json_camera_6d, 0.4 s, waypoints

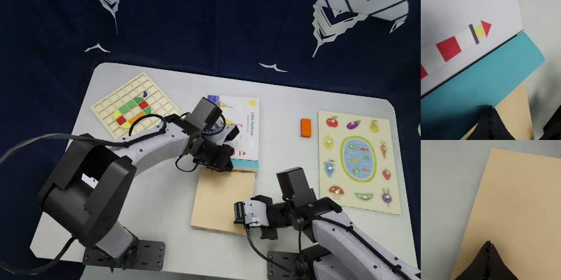R 74 214 730, -77 30 56, -6 -91 41, 0. L 53 75 770, 60 44 67, 70 11 -70, 0. Camera 793, 1 -41 -91
{"right": {"position": [0.074, 0.214, 0.730], "rotation": [-0.631, -0.285, -0.721, -0.058, -0.910, 0.411], "gripper": 0.000}, "left": {"position": [0.053, 0.075, 0.770], "rotation": [0.387, -0.889, 0.245, 0.703, 0.113, -0.702], "gripper": 0.000}}

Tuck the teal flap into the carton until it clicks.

{"right": {"position": [0.089, 0.232, 0.747], "rotation": [-0.724, -0.289, -0.627, -0.038, -0.890, 0.454], "gripper": 0.000}, "left": {"position": [0.056, 0.030, 0.792], "rotation": [0.381, -0.909, 0.167, 0.710, 0.172, -0.682], "gripper": 0.000}}
